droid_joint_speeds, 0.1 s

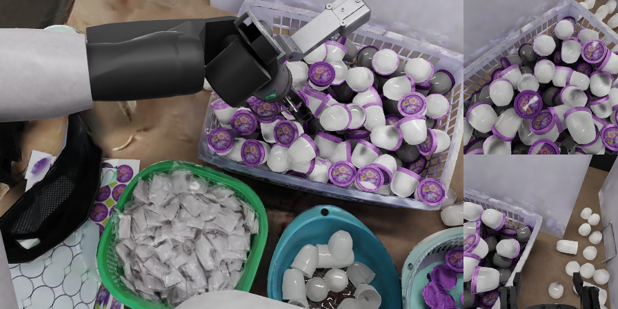R joints -5 15 24 -115 -13 51 49, 475 -330 221, 80 19 -57, 26 -97 4, 70. L joints -88 35 101 -100 -116 47 32, 464 28 210, 31 -29 -91, -69 -73 0, 47. Camera 114 54 900, 32 7 -94, 23 -97 0

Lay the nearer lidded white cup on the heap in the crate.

[0.00, 0.00, 0.00, 0.00, 0.00, 0.00, 0.00, 0.00, 0.01, 0.02, 0.00, -0.02, 0.04, -0.03, -0.03, 0.22]
